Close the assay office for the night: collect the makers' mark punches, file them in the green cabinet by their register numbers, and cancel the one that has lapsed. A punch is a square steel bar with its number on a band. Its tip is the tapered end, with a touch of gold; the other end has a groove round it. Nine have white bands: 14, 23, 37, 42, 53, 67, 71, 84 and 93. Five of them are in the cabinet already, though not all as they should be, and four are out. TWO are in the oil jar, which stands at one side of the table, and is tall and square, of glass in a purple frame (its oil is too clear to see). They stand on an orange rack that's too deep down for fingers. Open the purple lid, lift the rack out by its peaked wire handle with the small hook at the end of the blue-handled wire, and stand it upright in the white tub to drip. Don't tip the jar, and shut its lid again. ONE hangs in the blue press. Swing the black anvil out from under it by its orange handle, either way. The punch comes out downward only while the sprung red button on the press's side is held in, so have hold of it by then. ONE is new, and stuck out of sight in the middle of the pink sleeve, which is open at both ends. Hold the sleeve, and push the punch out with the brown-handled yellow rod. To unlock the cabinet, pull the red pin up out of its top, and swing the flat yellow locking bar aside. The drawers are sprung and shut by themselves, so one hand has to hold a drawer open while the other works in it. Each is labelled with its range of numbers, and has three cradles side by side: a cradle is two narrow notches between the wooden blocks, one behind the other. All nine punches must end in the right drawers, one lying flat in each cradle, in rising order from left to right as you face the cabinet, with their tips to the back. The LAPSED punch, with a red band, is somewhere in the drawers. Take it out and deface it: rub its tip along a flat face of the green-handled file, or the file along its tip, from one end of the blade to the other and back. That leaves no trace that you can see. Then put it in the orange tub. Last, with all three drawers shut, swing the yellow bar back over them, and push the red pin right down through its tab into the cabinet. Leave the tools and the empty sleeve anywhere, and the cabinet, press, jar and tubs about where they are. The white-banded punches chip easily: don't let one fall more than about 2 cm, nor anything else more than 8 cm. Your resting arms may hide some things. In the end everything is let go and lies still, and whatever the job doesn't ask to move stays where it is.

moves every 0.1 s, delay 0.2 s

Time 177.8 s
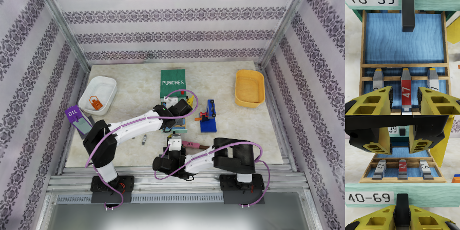C561 R493715343498518598600500502012 L492709365505583555600494500026

hold
L501507496498499502500
L503514493497498504500
L503519493496498505500
L499521492495498505500
L495518494495497505500
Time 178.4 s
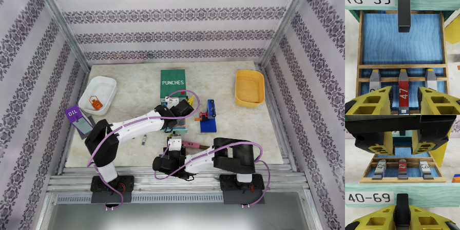C561 R493715343498518598600500502012 L494711365504583555600496500026

L494515496496498504500
L495511496496498504500
L494509495497498503500
L495506495497498502500
L494507495497499502500
